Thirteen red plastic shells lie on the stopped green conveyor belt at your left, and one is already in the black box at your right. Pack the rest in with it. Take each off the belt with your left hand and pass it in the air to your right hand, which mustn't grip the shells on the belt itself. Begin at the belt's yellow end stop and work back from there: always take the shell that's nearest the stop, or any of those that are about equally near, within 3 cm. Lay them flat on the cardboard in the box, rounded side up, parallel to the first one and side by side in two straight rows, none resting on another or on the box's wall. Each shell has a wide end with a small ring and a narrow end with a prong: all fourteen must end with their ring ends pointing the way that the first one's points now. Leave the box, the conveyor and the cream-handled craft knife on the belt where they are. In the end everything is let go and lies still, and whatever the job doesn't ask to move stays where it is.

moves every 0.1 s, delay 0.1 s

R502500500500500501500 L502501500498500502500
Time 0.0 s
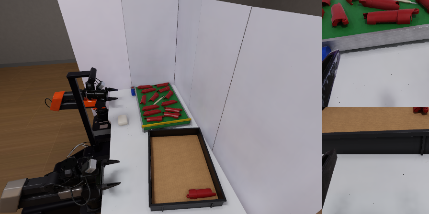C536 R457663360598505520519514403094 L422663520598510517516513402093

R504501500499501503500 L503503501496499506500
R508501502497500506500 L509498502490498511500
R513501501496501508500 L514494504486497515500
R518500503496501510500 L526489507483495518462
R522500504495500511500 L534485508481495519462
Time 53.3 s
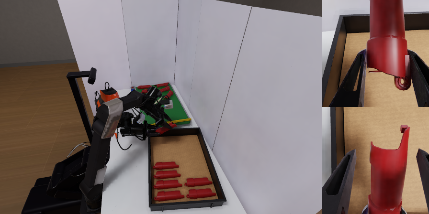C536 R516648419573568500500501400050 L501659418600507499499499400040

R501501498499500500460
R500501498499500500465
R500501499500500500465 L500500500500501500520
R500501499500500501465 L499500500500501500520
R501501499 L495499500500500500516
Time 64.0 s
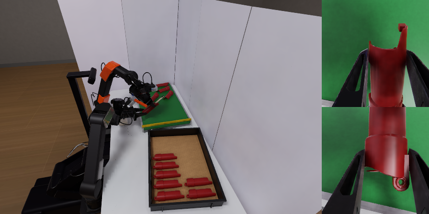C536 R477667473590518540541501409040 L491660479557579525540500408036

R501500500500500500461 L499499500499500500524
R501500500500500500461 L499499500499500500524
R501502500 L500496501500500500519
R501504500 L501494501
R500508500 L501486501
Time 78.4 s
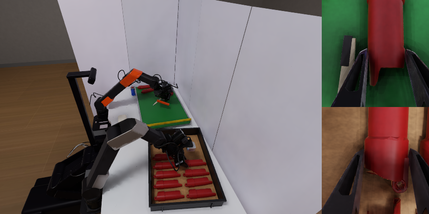C536 R536688387558581506509501400045 L514680533534568565589499455037

R499502500 L500500500500500500466
R499496500 L500496500500500500466
R499492500 L499491500500500500466
R500484500 L500482500
R501476500 L501476500
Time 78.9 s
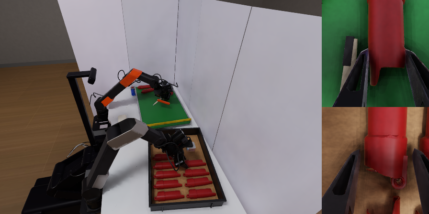C536 R535687387557582506509501400048 L514678533533568565589500455036

R496472505500495499509 L497477495500504499490
R490472510500490499509 L492481492500507499490
R481473518501483499506 L484486485500513500490
R474473524501478499500 L482487479500518499490
R471475527500476499500 L478489474499522500490
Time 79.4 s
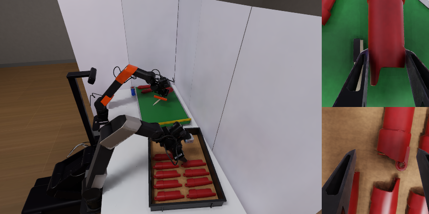C536 R531676391556582515526500403057 L511670530542568561583500443036

R469478527500476499500 L476490472499524500490
R469481527501476499500 L474492469500527499490
R469483526501476500500 L473493467500529499490
R469484526500476500500 L472495466499530500490
R469484526500476500500 L472495466499530499490
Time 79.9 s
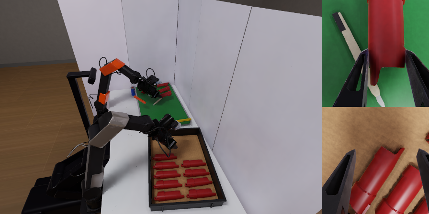C536 R516668404544582536564500423057 L500666515565568534546500411036

R470484527501475499500 L473495467500530499490
R470485527501475499500 L473496466500531500490
R470487527500476500500 L474497466499531499490
R469488528500476500500 L474497467499531499490
R469489529501476500500 L474498468500530500490
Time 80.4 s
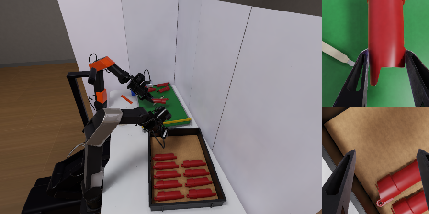C536 R503662415527582550588500453057 L490665499573568498497500400036

R469491528500475500500 L475498467500530500490
R469492528500475501500 L475499466499531500490
R469493529500476501500 L475500467499531500490
R470495529499476501500 L475500468500530500490
R469496530499475501500 L475500468500530500490
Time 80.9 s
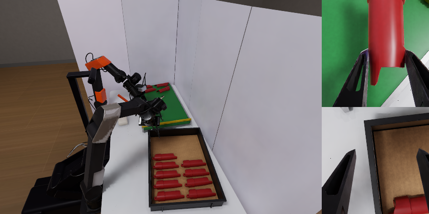C536 R487656429503582558600499498057 L476664480558568455438501421036

R471499529500476501500 L478499468500529500490
R473501528500478501500 L481499470500527501490
R477506525499483501500 L483501474500523501490
R480509523499486501500 L486501478499519501490
R488508513499492502500 L493500488500510501490
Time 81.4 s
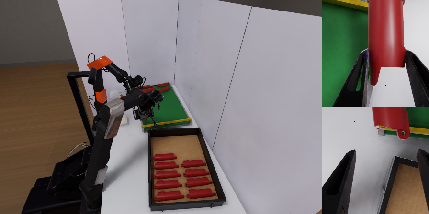C536 R475654441483582555595498532057 L465664466531568433409501458036

R495504505 L499500497
R499502501
hold
hold
hold
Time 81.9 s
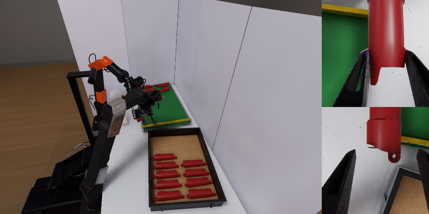C536 R473656444479582554593500537057 L464664464527568432407500463036

hold
R498504502
R497508504
R496513507
R494515509500501500500
R493514509
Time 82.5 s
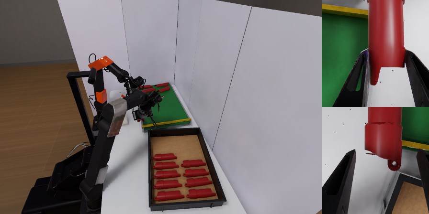C536 R472659446479581554593500537057 L464664464527568432407500464036

R493512507
R496507505
R497505503
R499503502500500500460
R499501501500500500460
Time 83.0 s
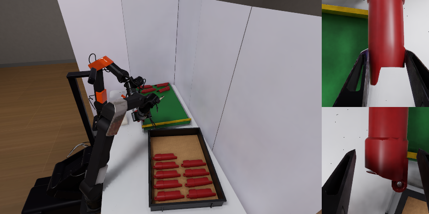C536 R470664449479581554593500537050 L464664464527568432407500464036

R499500501500500500460
R499500501500500500461
R499500500500500500461 L500500500500499500524
R499500500500500500461 L500500500500499500524
R499500500 L498497503499500500520
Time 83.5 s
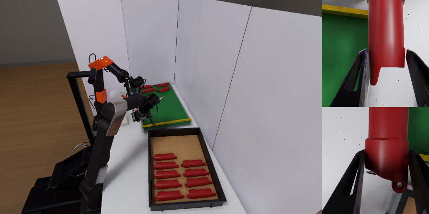C536 R470664449479581554593500537040 L464664464527568432407500464048

R500501500 L497494506
R500502498 L495487513
R501503497 L495481518
R511503488500508500490 L501480529500493499500
R522501480500515499490 L506483536500487499500
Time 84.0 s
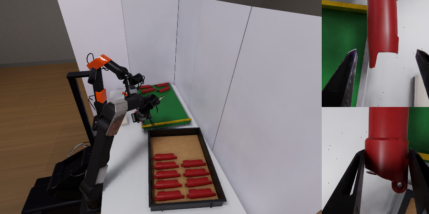C536 R470665448478581554593501537040 L462661468526568431406500465059

R534499470500525499490 L514489548500477499500
R540498467501531499490 L521494557500470500500
R542498465501533498490 L524500561500467500495
R542499465500533498490 L524503560500467500495
R542500467500533499490 L524506559500467500500
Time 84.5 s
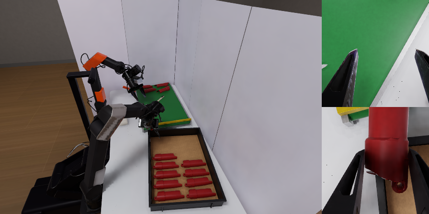C536 R488668435506582557599501489040 L471655493553567449431500427056

R542501468501533499490 L524507558500467500500
R542503468501533499490 L524509557501467500500
R541504468500533499490 L525511556500467501500
R541505468500533499490 L525513555500468501500
R541507469500533499490 L525514555500468501500
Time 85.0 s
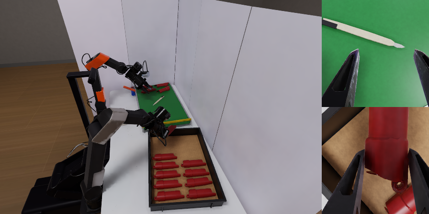C536 R509669420537581545576501435040 L484658521573567488484500401055

R541512469499533500490 L526513554500468500500
R540514471499532501490 L527514554500468500500
R539516474500530500490 L525516550500470500500
R537519475500529500490 L524518547500472501500
R529525479499523501490 L519521538500478501500
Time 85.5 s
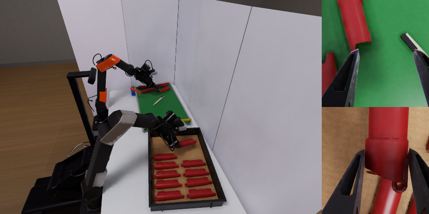C536 R528674405556581517528501404040 L497664547568567529539500408055

R522529483499517501490 L514524531500483501500
R511520491499508501490 L507516517499491501500
R504508497 L503505505
L500498501
R501498500 L500498501
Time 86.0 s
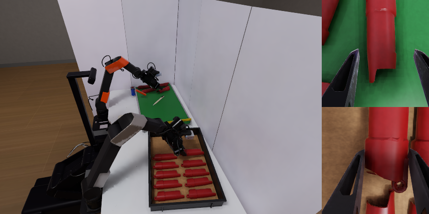C536 R535682400557582506510500400040 L502671556561568541556500417055

L499499502
L499499502
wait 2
R500502499 L499504501
R499506499 L498509502500498499500
R499511499 L498516502
R499514499 L497521501
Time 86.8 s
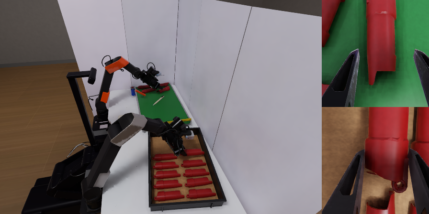C536 R535682400558582506510500400040 L502672557562567542557499418055

R499513500 L497522501
R499513499 L497520501
R499510499 L498514500
R499507499 L498511500
R500504500500499501514 L499507501500499501460
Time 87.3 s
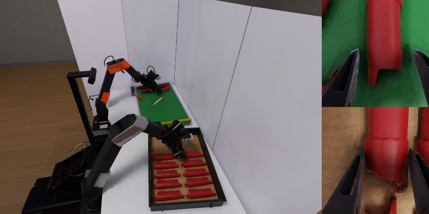C536 R535687400558582506509500400040 L502678557561567542557499418055

R500502500500499500509 L498505501500499501460
R500502499500500500507 L499503501500499501462
L499503501500499501466
R500497499 L499499500500499500466
R500492499 L499494500500500500466
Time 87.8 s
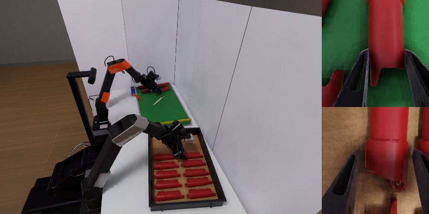C536 R535688400558582506510500400048 L502679557561567543558499419036

R500484499 L499485500
R501476500 L499478501
R495470504501494499509 L497472489500506499490
R488469509501487499509 L493473476500512499490
R477470513501479499506 L487479460500520499490
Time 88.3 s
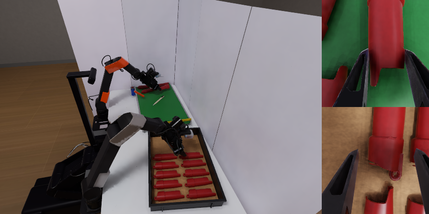C536 R533680401556582508515499401054 L500672555562568539554500416036

R471470517501474499500 L482485449500526499490
R466473518501473499500 L479492444500527500490
R465475519501472499500 L479493444500527500490
R464478519501472499500 L479495443500528500490
R465480519502472499500 L479496444500528500490
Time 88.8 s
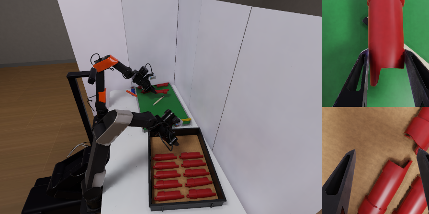C536 R519668409546582533559499419057 L492666529573568508510500401036

R464482520501472500500 L478498443499528500490
R465483519501472500500 L478498443499528500490
R466483521501471500500 L478499444500528500490
R466485520501472500500 L478499444500528500490
R466487521501472500500 L478500443500528501490
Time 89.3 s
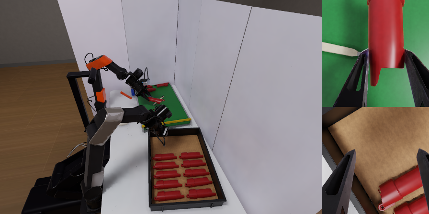C536 R501661419523582552591500459057 L483664501568567471460501408036

R465488521500471500500 L478500443500528501490
R466489522500471500500 L479500443500529500490
R466493523500472501500 L480500443500529500490
R467496523500473501500 L481502446500527501490
R468498523500474501500 L483502449500525501490
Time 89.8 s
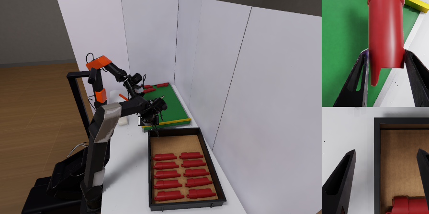C536 R484655428496582557600498510057 L472664473546567442421501439036

R473503522500480502500 L485502458500521501490
R478508521500484502500 L487502464499518501490
R487507512499491501500 L494501481500509500490
R495504504499497501500 L499501494
hold
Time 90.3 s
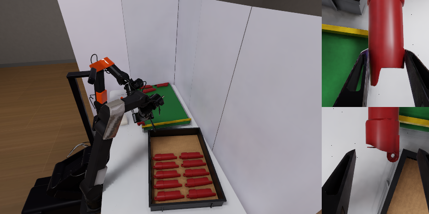C536 R474656436480582554593499536057 L466664457527568431407500463036

hold
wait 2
R498504502
R497509504
R495514507
R493517509500499500500
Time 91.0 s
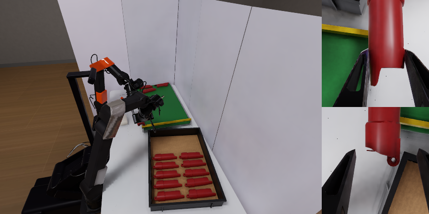C536 R474657437480582554593499537057 L466664457527568432407500463036

R493515509
R494513508
R496509506
R496507504
R498504502500500501460
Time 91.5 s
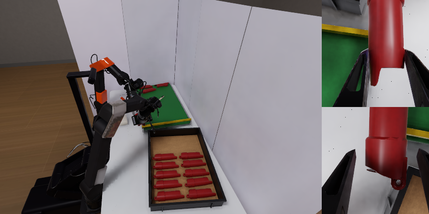C536 R472664441479581554593499538057 L466664457527568432407500463036

R499502501500500501460
R500501501500500500460
R500501500500501500461
R499501500500501500461 L500500501500500500524
R499501500500500500461 L500499501500500500524
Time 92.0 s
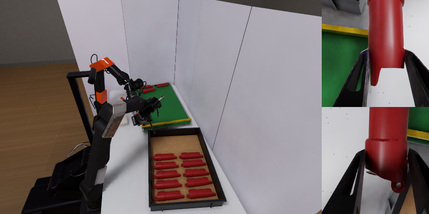C536 R471665441479581554593499538039 L466665457527568432407500464037

L499496504500500500520
R500501499 L498493506
R501503498 L496486512
R501504497 L494480518
R511502491500508500490 L496479528499493499500
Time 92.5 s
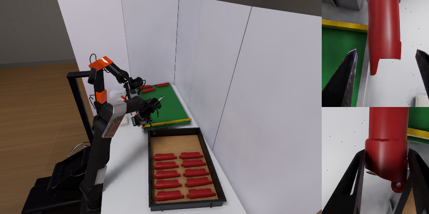C536 R471665441478582554593500538039 L464663459526569432407500464059

R522500485500516500490 L498482536499488499500
R534500480501526500490 L499488549499480499500
R539500479501531499490 L499495560499473500500
R541500478500532499490 L500500564499469499500
R540499480501533499490 L502502564500468498500
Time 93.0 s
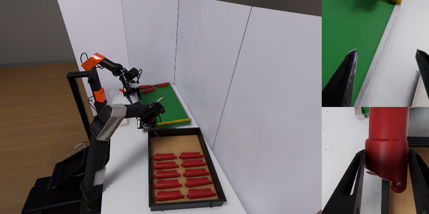C536 R485667434499582558600501501039 L463656481546567442421500438059

R540501481501533499490 L501505563500468499500
R539503481500532499490 L502506563499468499500
R540504482500533499490 L502507562500468499500
R540505483501533500490 L501509562500468499500
R539507484500532500490 L501510560499468499500
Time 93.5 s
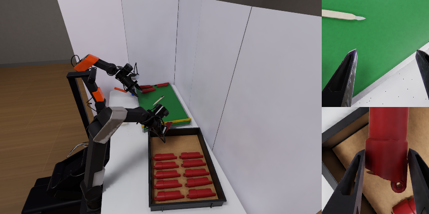C536 R505668425533581548583500444039 L466658512571566475466501406059

R539510484499532500490 L501511561499468499500
R540511486500532500490 L502513560500469499500
R540513485500532501490 L502516560499468500500
R537517486500530501490 L501519554499470501500
R535521487499528501490 L501520550499473501500
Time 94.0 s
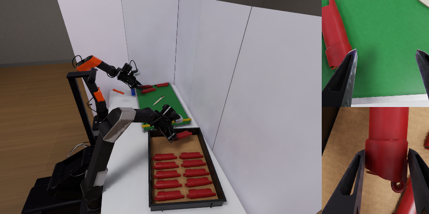C536 R522671418553581525542501409039 L467661539577563513516501401059

R528527489499522501490 L500523539499479501500
R522532491499516501490 L498526531499483501500
R511522495499508502490 L498517515499492501500
R504509500 L499507504
hold
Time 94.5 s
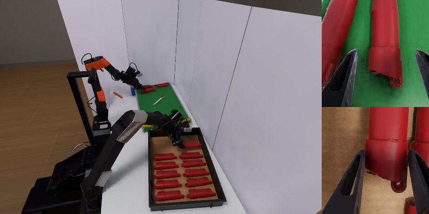C536 R534681413557582506510500400039 L468671556568564537548500412059

hold
hold
hold
R500503499 L500505500
R499506499500499500490 L501509500
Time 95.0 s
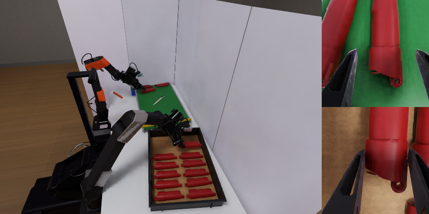C536 R534681413557582506509501400039 L468671556568563537548500412059

R499511499 L500517499
R499513499500498501490 L499522499
R499512499 L498522499
R500511499 L499520498
R500508499 L499515498
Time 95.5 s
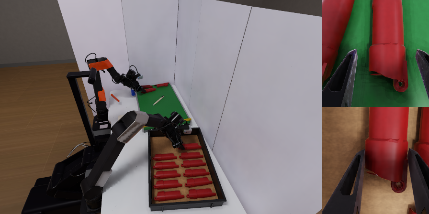C536 R534685413557582506510500401039 L468677557568563538548500412059

R500507499 L499511498
R500505499500500500514 L499506499499500500460
R500503500500500500509 L499504499499500500460
R500502500500500500506 L499503499499500501460
L499503499500500501462
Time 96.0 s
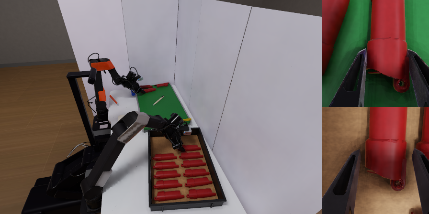C536 R534687413557582506510501401048 L468680556568563537548500412040

R500497500 L499498500500500501462
R500493499 L499494499499500501462
R500484500 L499486499
R500477500 L500478500
R501475501501500499510 L506473487502501496490
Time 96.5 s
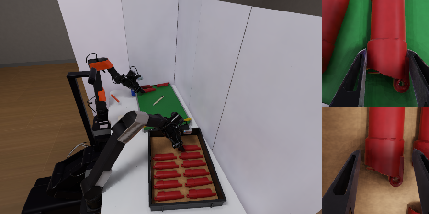C536 R534684413556583506510500401048 L468677556566565536548500412040

R500478502501499499510 L511473473503502493490
R497478503500499498506 L516479451503505492490
R495475505501499497500 L520484439503506491490
R494473508501498496500 L521489430503508490490
R493471509501498495500 L520493428503508491490
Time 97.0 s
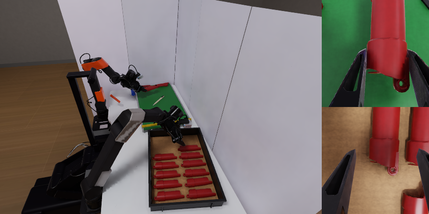C536 R533673414558581507511500401057 L474666539575554539547498412040

R492472510501498495500 L520495427503508491490
R491472510502498495500 L521498426504508492490
R490473510502498495500 L522498425504508491490
R490473509501498494500 L522498424503508490490
R490473510501498494500 L522498424503508491490
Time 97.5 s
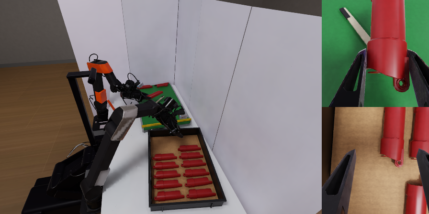C536 R530661417564576509513500401057 L484662506586537535539497408040

R489474511502498495500 L522499425504507491490
R489474511502498494500 L522498425504506490490
R489474511501498494500 L521500425504506490490
R489474512502498494500 L521501426503506490490
R489474512502498494500 L520501427503506490490
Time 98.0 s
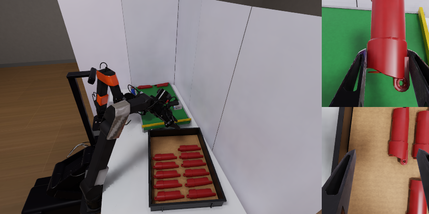C536 R525650422571570511516500401057 L494660471594518529530497405040

R488475512501497494500 L520501428503506490490
R488476513502497494500 L520501428503505490490
R487478513502497493500 L518501435502504491490
R487480513501497493500 L516502440501504491490
R490489510501498495500 L512501453501503493490
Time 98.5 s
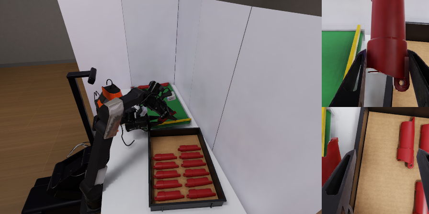C536 R521639427577562515518501402057 L504658438597501522522500403040

R494498507501498497500 L508502462500503494490
R497502503 L504501480500502497490
R498502501 L502500494
R499500500
hold
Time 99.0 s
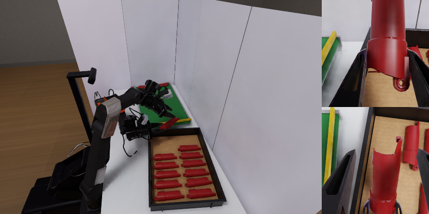C536 R519637429579559517520501402057 L507660427598495520520500402040

L500498499
hold
hold
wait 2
R502505500501501501500
R504510499
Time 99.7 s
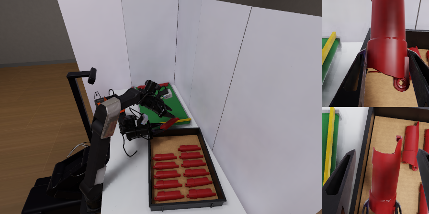C536 R519637429579558517520501402057 L507659427598495520520500402040

R505516498501501501500
R505520497
R504519497
R503517498
R502512498
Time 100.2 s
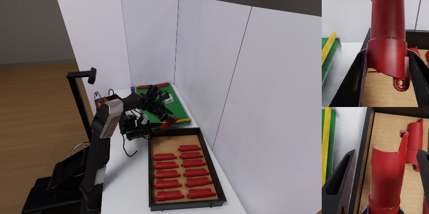C536 R520645429579558517519502402057 L507659427598494520520500402040

R501508498
R501503498501501501460
R501501499501501501460
R501500499501501500460
R501501500501500500465
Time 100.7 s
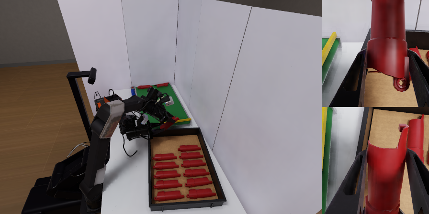C536 R521648429579559516519502402036 L507659427598495520520500402040

R501501500501500500465 L499500500500500500520
R501500500501500500465 L499500500500500500520
L495500499500500500516
R502500500 L491501499
R504500500 L481501496
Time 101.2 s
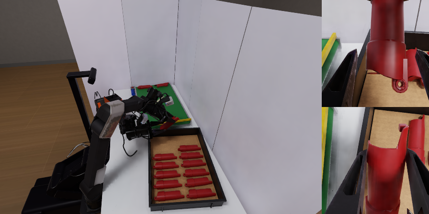C536 R521648429579559517519502402036 L506658427598494520519499402058

R506501500 L473502494
R505496498 L480502508500500502500
R503493497499501501490 L491503524500500504500
R501490495499501503490 L499501548499498506500
R501489495500501503490 L501501562499497508500
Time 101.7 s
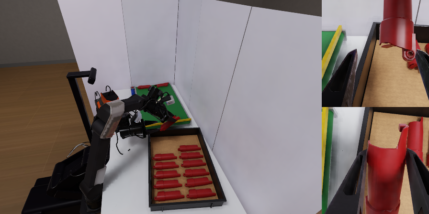C536 R521645428579559517519503402036 L498659431598497519518497402058

R501494493499501505490 L500502570500497510495
R501499493499501506490 L498503572500497510495
R501505492499502507490 L497503573500497510500
R501509492499502508490 L497503573500497510500
R500513492499502509490 L497503574500497509500
